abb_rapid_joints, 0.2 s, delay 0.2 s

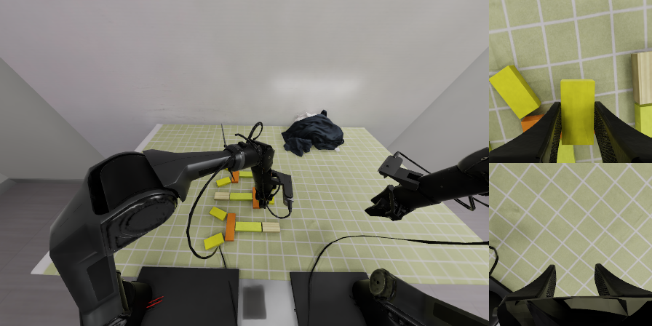R joints -34 72 -46 17 65 -81, 200 -368 116, 18 16 -97, 64 -77 -1, 45. L joints -46 118 -90 -13 59 57, 265 -57 51, -3 -19 -98, -99 17 0, 29. Camera 16 28 504, 68 -1 -73, -1 -100 1
T_ROB_R: MoveAbsJ [-34.4,72.0,-45.7,16.7,64.6,-81.2], vmax, fine, tool0;
T_ROB_R: g_MoveTo 45.2;
T_ROB_L: MoveAbsJ [-46.3,118.2,-90.2,-12.7,59.4,56.8], vmax, fine, tool0;
T_ROB_L: g_MoveTo 28.6;

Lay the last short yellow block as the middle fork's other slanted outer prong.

T_ROB_R: g_MoveTo 45.9;
T_ROB_L: MoveAbsJ [-47.0,119.6,-91.2,-16.5,60.6,70.4], vmax, fine, tool0;
T_ROB_L: g_MoveTo 0.0;
